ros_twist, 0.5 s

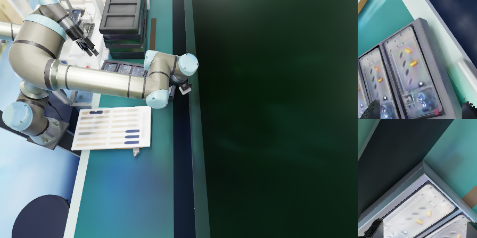R 417 -821 115, 25 34 -90, -80 59 0, 88. L 473 -336 111, -16 -54 -83, 24 79 -56, 88. Camera -120 -1033 915, 40 12 -91, 31 -95 1

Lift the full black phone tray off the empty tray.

right_twist: {linear: {x: -0.002, y: -0.001, z: -0.059}, angular: {x: -0.23, y: 0.18, z: -0.01}}
right_gripper: {position: 0.088}
left_twist: {linear: {x: 0.000, y: -0.020, z: -0.053}, angular: {x: 0.03, y: -0.01, z: 0.00}}
left_gripper: {position: 0.088}
